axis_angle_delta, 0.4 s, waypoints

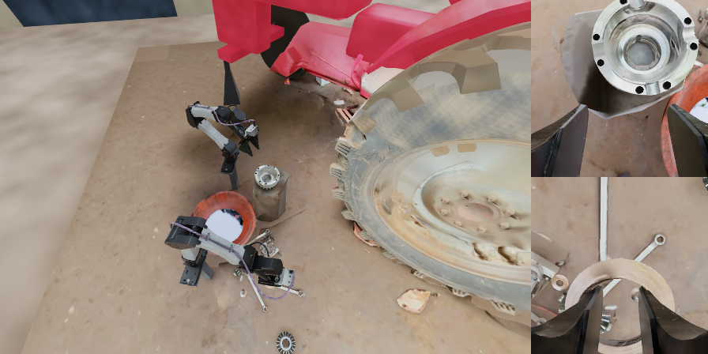R 372 -350 332, 55 -7 -83, -11 -99 1, 27. L 189 241 517, 78 -34 -53, -39 -92 0, 60. Camera 375 -549 1354, -10 59 -80, 99 16 0

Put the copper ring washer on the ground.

right position: -0.5 -4.8 -4.9; rotation: 0.06 0.15 -0.99 6.1; gripper: 4.6
left position: 0.0 0.0 0.0; gripper: 6.0
